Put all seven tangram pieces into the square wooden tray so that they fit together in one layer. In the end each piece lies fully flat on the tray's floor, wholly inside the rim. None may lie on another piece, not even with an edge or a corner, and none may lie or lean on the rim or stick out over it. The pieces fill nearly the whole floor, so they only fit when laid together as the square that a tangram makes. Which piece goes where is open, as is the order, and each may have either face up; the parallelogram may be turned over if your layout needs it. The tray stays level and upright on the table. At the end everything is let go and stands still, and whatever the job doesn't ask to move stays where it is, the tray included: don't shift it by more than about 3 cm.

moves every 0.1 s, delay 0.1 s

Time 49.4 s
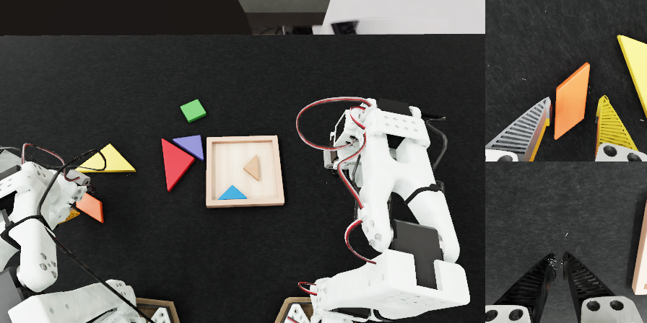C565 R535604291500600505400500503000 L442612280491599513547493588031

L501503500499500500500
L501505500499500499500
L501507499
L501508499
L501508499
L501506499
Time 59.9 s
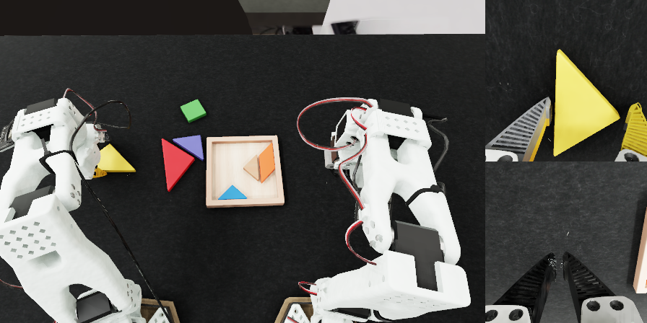C565 R536604291500600506400500503000 L446616298500600500496500600050

hold
hold
hold
hold
L501500500500500500482
L501500500500500500482
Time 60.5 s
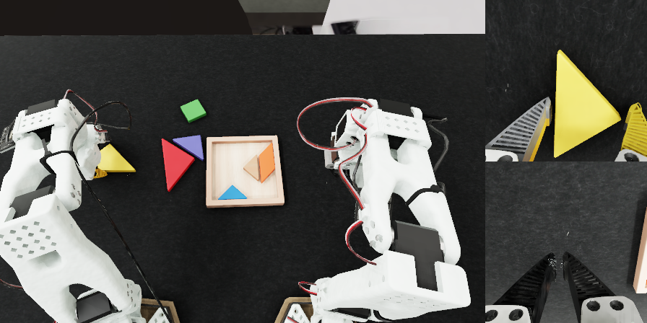C565 R536604291500600506400500503000 L446616298500600500496500600048

L501500500500501500488
L501500500500500500488
L501500500500500500488
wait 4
L500497501
L499493502501500500490
L499491502
L500491501
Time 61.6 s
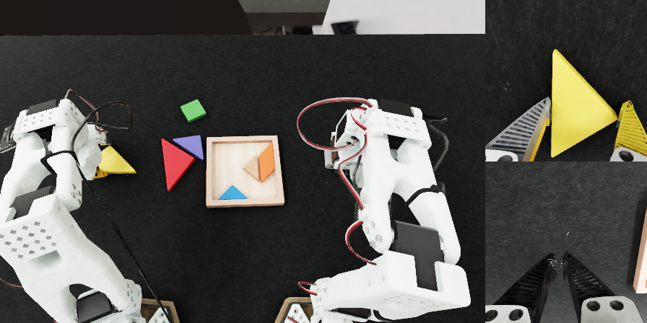C565 R536604291500600506400500503000 L446616297501600499496501600046

L514485506502515501490
L528479510502529501490
L544482511502542501490
L553486509502549501490
L558490502501551501490
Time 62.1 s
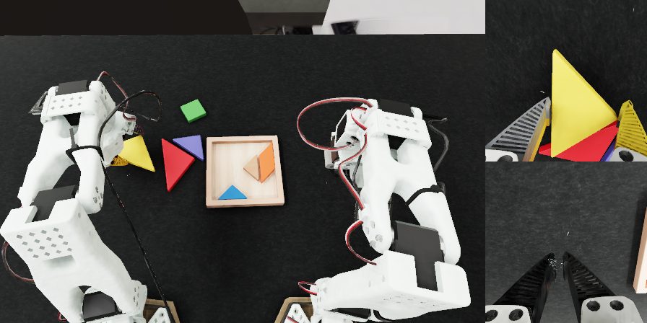C565 R536604291500600506400500503000 L460610300500600499541501591046

L557493498502551500490
L555497491501551500490
L553500486501550500490
L538509486500537500490
L524516489499525501490
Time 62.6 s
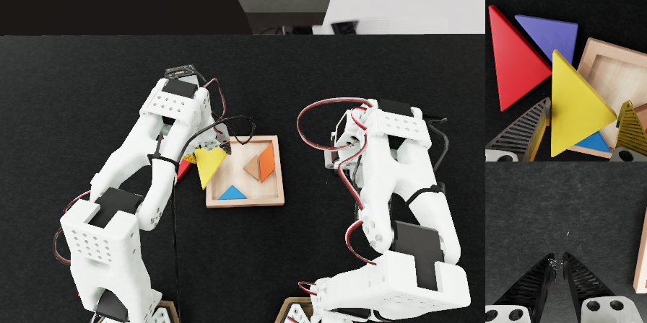C565 R536604291500600506400500503000 L489608297499600500598501522046

L510510494499512501490
L503503498500503500490
hold
L499499501
L499498502
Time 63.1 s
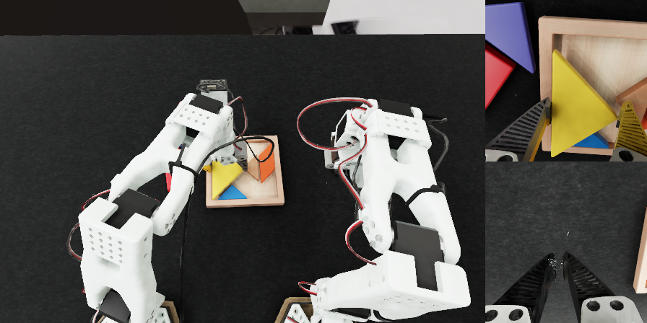C565 R536604291500600506400500503000 L493612294498600498600502506045

L500498502
L500498502
hold
L497496505502499499490
L495494508503498499490
L497499504
L498503501500499500490
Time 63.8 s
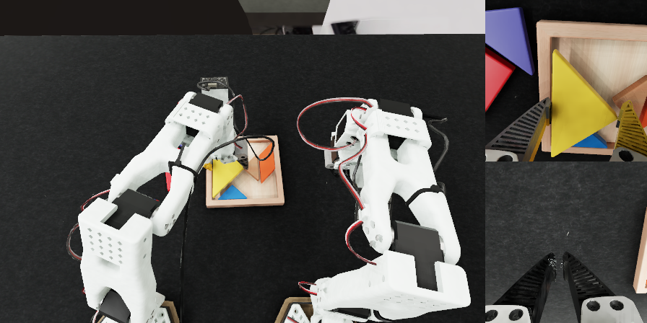C565 R536604291500600506400500503000 L494611295499600500600501505046

L497505499498499501490
L497505498
L498504499
L498503500
L498502500
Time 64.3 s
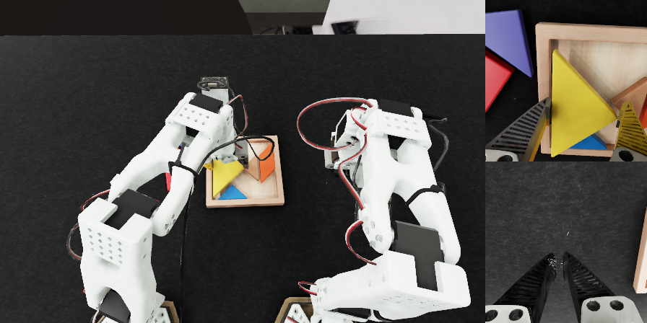C565 R536604291500600506400500503000 L494612295499600501600501505046

L498502500
L498502501
L498502500
hold
hold
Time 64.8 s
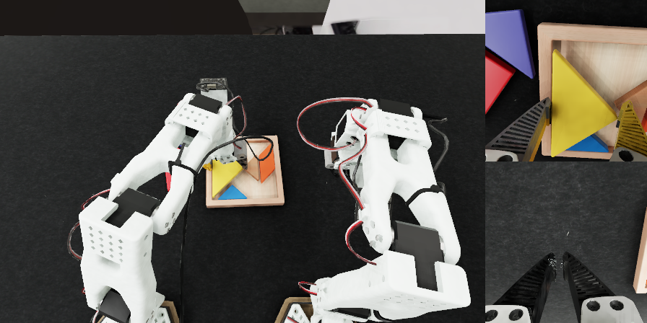C565 R536604291500600506400500503000 L493613295499600500600501505045

hold
hold
L500500500500499500514
L500500500500500500506
hold
hold
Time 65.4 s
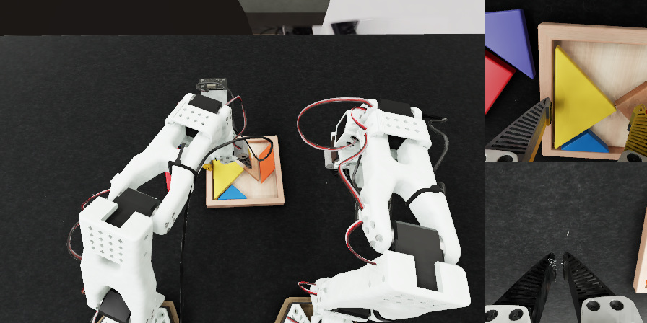C565 R536604291500600506400500503000 L493613295499600500600501505052

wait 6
L500496501501500500500
L501492502
L501491501
L501491501
L500489509505508498482
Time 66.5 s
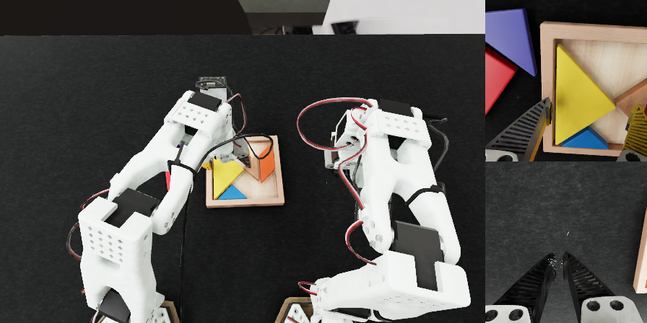C565 R536604291500600506400500503000 L493611295499600499600501506052

L499486517509516498482
L498490528515523498471
L498494536520528499480
L495498538521528502471
L494501536521527505480
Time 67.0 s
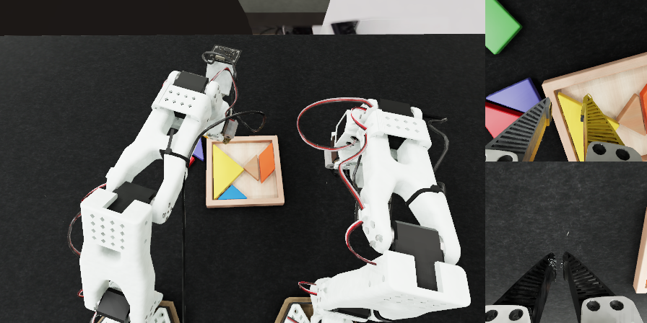C565 R536604291500600506400500503000 L492607308506597522594502467015

L491505536521526507491
L490506537522526510500
L491512527516518509500
L494517518510511506500
L497511509505506503500
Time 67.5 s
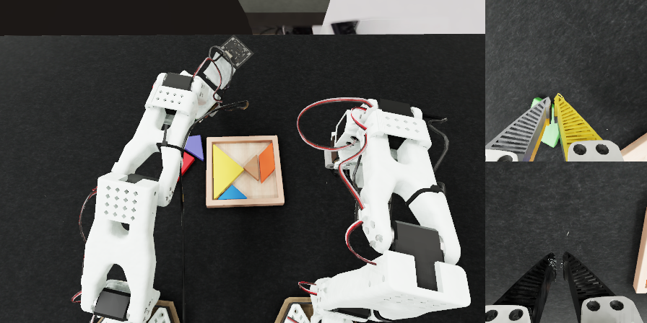C565 R536604291500600506400500503000 L488612325509586550570530436000

L500501503
hold
L501498501
L501498501
L501498500
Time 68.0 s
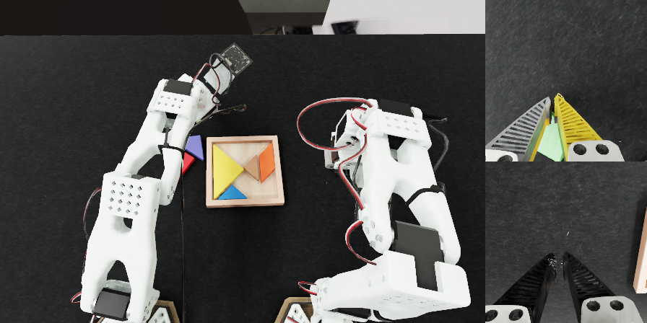C565 R536604291500600506400500503000 L487614327509585552568533435000

hold
hold
hold
hold
hold
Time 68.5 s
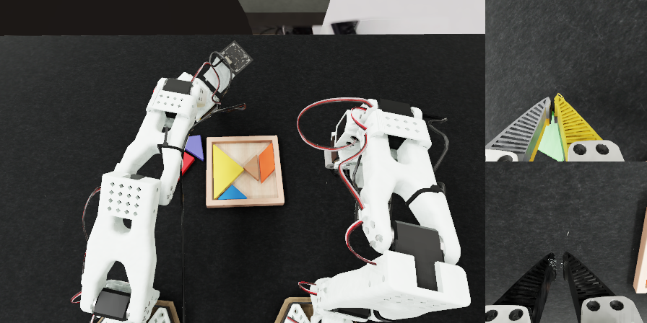C565 R536604291500600506400500503000 L487613327509584553568533435000

hold
L505502498499502500500
L510504496498504501500
L507508497498503501500
L502512499
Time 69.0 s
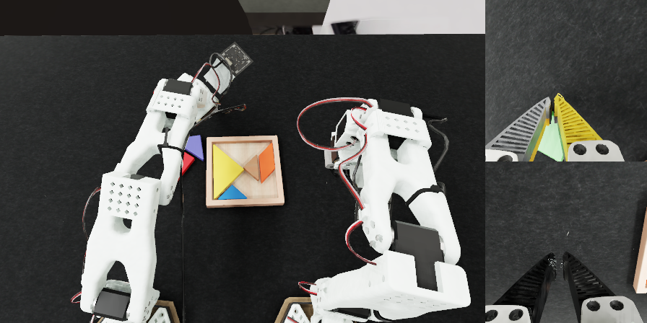C565 R536604291500600506400500503000 L487614327509585552567533434000

L502508500
L502503500
L492498498502499500500
L481496496503497501500
L479499491500498502500
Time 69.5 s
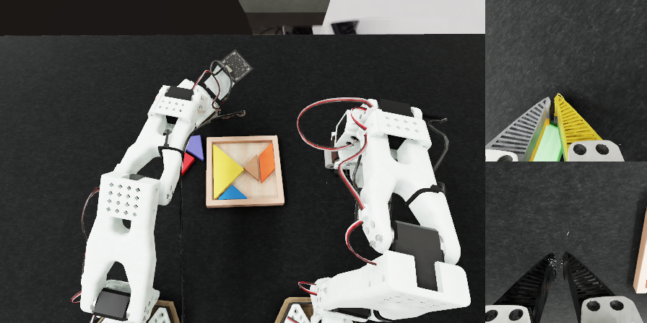C565 R536604291500600506400500503000 L487616326509584553566535434000

L480500490500498503500
L483501490499499503500
L482501490499499503500
L482501491500499503500
L483502490500499503500
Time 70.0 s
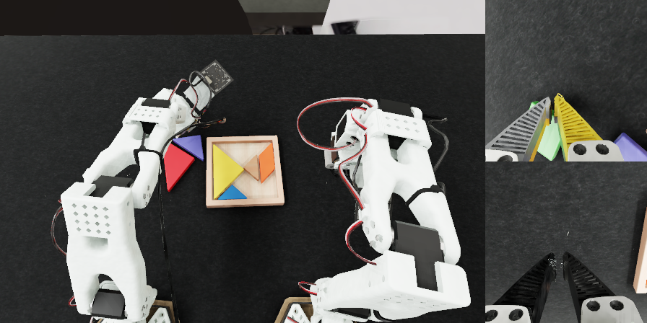C565 R536604291500600506400500503000 L478616321504584553565538434000

L482502490500498502500
L483501490499497502500
L483501490499498502500
L482501491500498503500
L484501491499498503500
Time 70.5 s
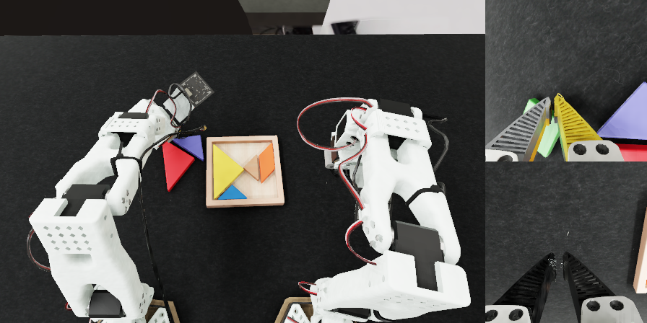C565 R536604291500600506400500503000 L469616316499584554564542436000

L487501492
L489500494500498502500
L493500496
L494501497
L493501497
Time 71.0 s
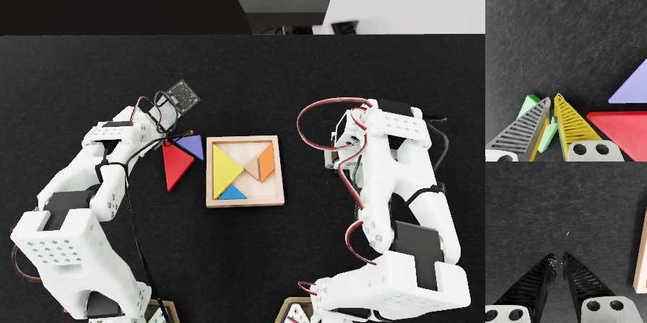C565 R536604291500600506400500503000 L464616313495585553564543437000

L492501496500499501500
L492500496
L492500495499499501500
L495500497
L497501499
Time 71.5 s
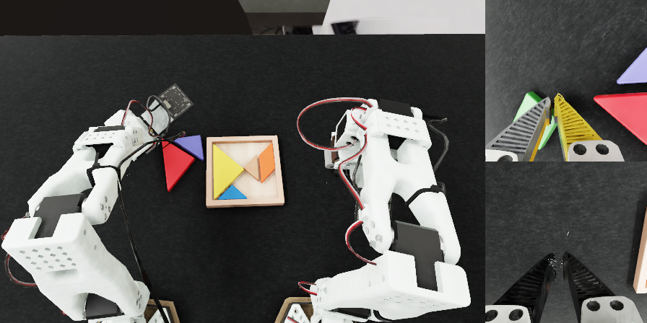C565 R536604291500600506400500503000 L461616312493584553563545437000

L498501499
L498501499
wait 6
L505498501
L510495503500501498500
L508484503
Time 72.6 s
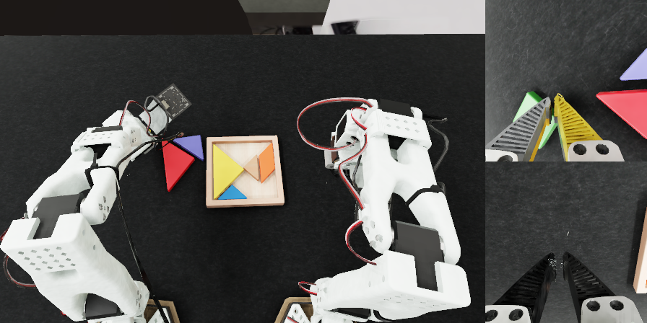C565 R536604291500600506400500503000 L461616311493585553564545437000

L503475502
L496473501499497499514
L489477497494494499513
L487481494490494498523
L486483492487493497515
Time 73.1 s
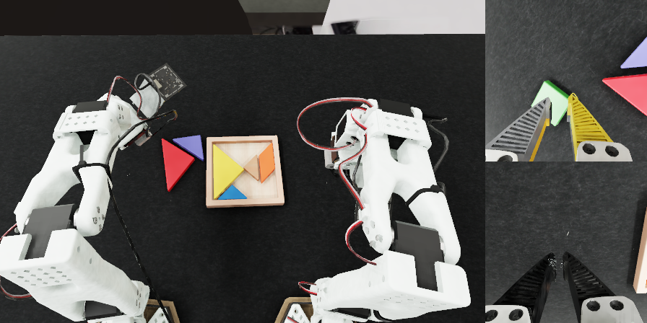C565 R536604291500600506400500503000 L459606310493589545566538435013

L487485492486493497522
L487487493487493497515
L490490494490494497509
L493493496493495498500
L495495497494496498500
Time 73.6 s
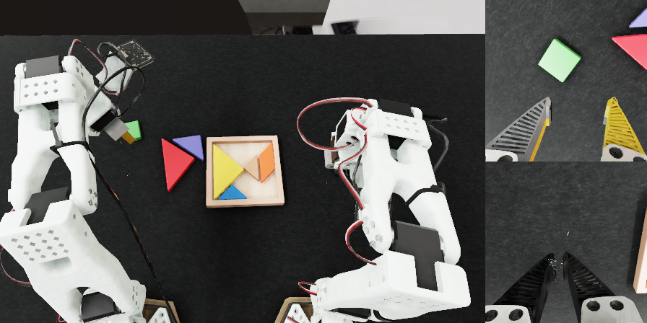C565 R536604291500600506400500503000 L453600305494598521574518435036

L495495497495496498500
L497496498497497499500
L497500499498498499500
L497504498497498499500
L497504498497497499500
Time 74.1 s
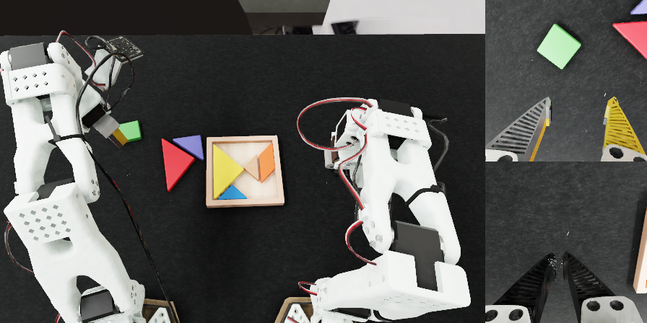C565 R536604291500600506400500503000 L451599303496599513577511437037

L499501499
hold
hold
hold
R490493503499505501500
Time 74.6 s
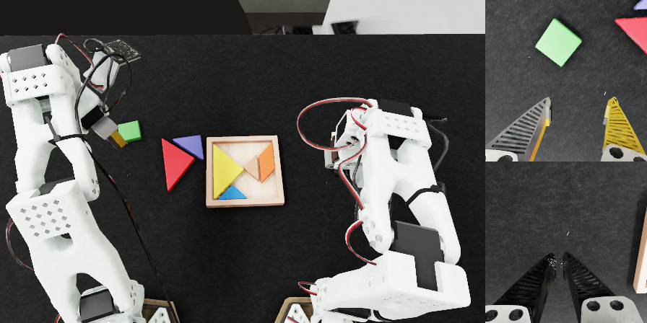C565 R536604291500600506400500503000 L450600303496599511578510438037

R480487506499510501500
R466493508499514501500
R457500507498520501500
R453505504497520501500
R453507502499520501500
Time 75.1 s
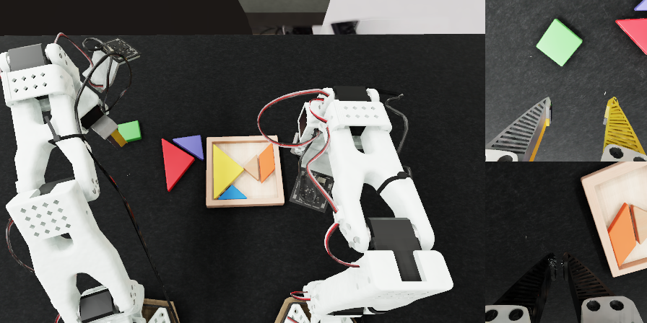C565 R522602294499600504406498534000 L450600303496599511578510438037

R453511496499520501500
R454514492498521500500
R466520489497515499500
R479524488497508498500
R490513493498504499500
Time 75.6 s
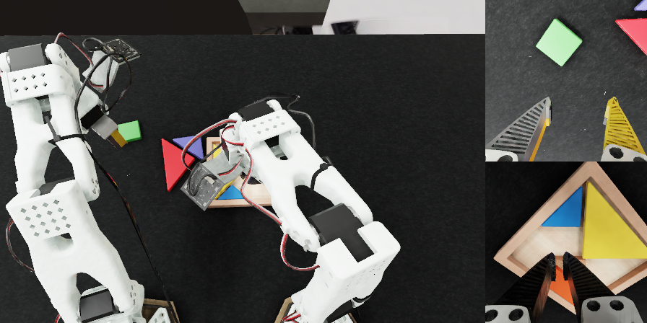C565 R501609292499600502425498566000 L450600303496599511578510438037

R496505495
R498501498
R498501499
R498501498
R498501499
hold
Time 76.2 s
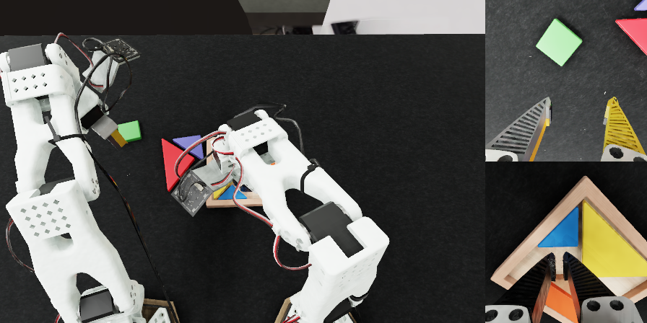C565 R500611290500600500426500568000 L450600303496599511578510438037

hold
hold
hold
R501502500
R503503501500499500500
R502505501
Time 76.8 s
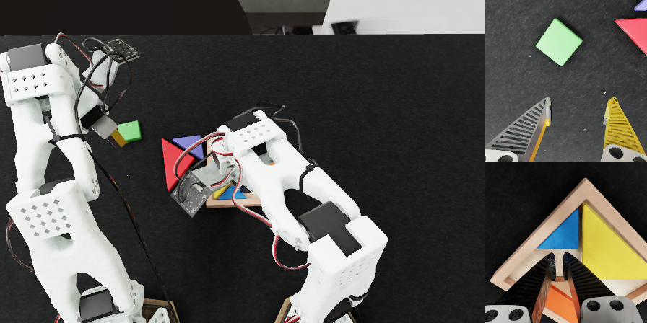C565 R500611290500600500426500568000 L450600303496599511578510438037

R502508500
R501506500
R501503500
R498501498
R496500496
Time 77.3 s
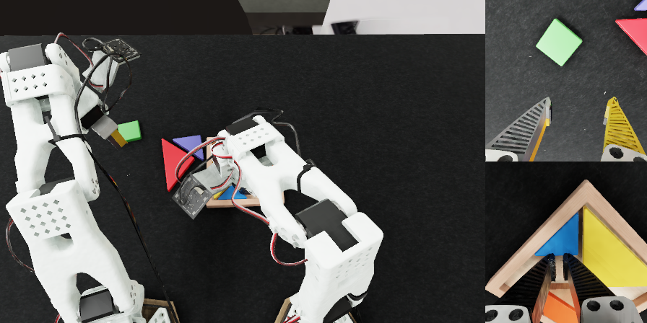C565 R500614290500600500426500567000 L450600303496599511578510438037

R495499496
R494498496
R497499497
R499499498
R502499501
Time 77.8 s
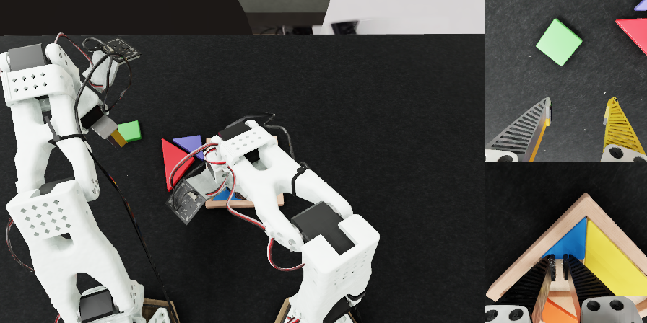C565 R498614289500600499426501567000 L450600303496599511578510438037

R504499503
R504499503
R502499502
R502499502
R502499502
R502499501
R502499501
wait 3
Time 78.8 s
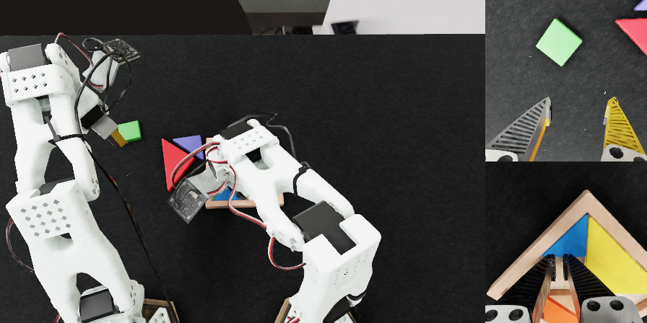C565 R498614289500600499426501568000 L450600303496599511578510438037

hold
R500498500 L504497503502491499500
R499496501 L508494507504481498500
R499493500 L508499508504468496500
R499491500 L507506508501457494500
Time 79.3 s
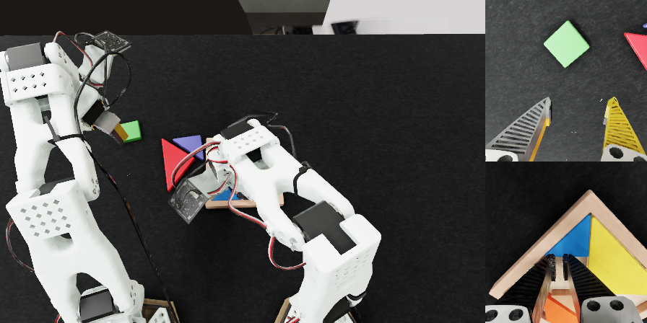C565 R499614288501600498426502568000 L451599304496599512592509461037

R514484507502508501500 L507506508500456493500
R528478512502516501500 L507506508500455493500
R545479515502525501500 L504504510503455494500
R555483515503529501500 L504507511502456494500
R560488507501532501500 L504507510502455494500
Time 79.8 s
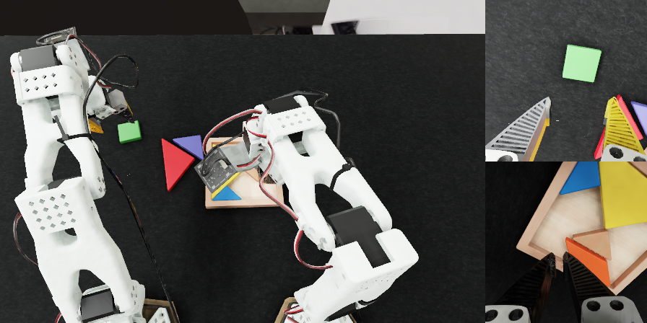C565 R513606293499600500446500584000 L452602308497599511588498548037

R560492498500532500500 L503507508502455494500
R559494493502531500500 L502510507501455494500
R559495490504532500500 L503515505500455494500
R544504489503524499500 L503516504500456494500
R528511489501516500500 L502514503501456494500
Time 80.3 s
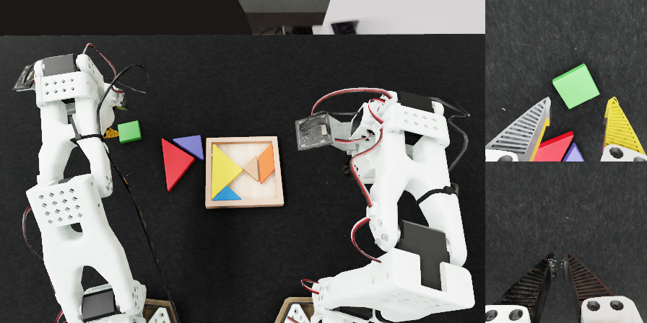C565 R543602293500600505499495600000 L453607311497599511515489598037

R512508494500507500500 L502513502501468496500
R503502498 L503513501500480497500
L503508501500491499500
L503503500
L503501500
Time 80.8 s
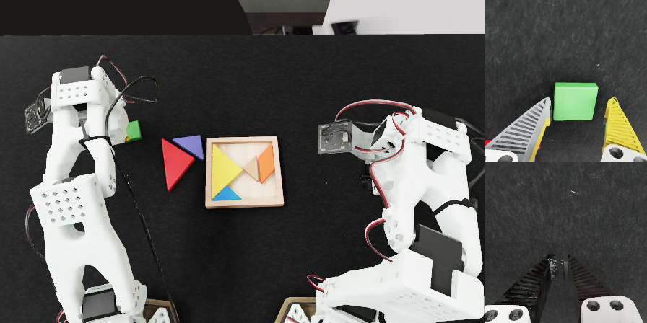C565 R548604290501600505509495599000 L453612312498599511470489595037

L503501500
L503501501
L503501501
L503500501
hold
